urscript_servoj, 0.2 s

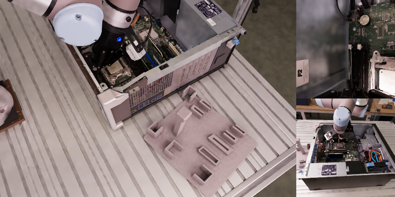R joints 65 -83 125 -106 -105 67, 314 -76 61, -50 -4 -87, 87 1 -50, 3. Camera 251 -465 617, 24 38 -89, 86 -52 1
servoj([1.1317, -1.4517, 2.1880, -1.8559, -1.8313, 1.1726])
rq_move(247)

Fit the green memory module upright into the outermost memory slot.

servoj([1.1289, -1.4500, 2.1952, -1.8622, -1.8320, 1.1723])
rq_move(255)
